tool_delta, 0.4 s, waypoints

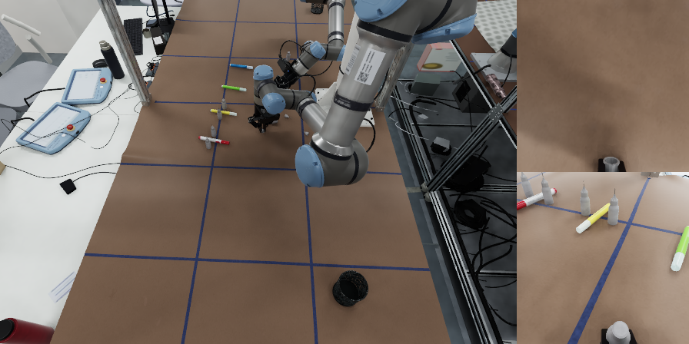R 68 984 1165, -67 71 -21, -30 0 95, 20. L 17 993 941, -1 100 0, -95 -1 -32, 15. Camera 1006, 0 82 57, 100 0 0

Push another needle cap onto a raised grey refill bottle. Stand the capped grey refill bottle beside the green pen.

R512500488500500500480 L500500483500500500485
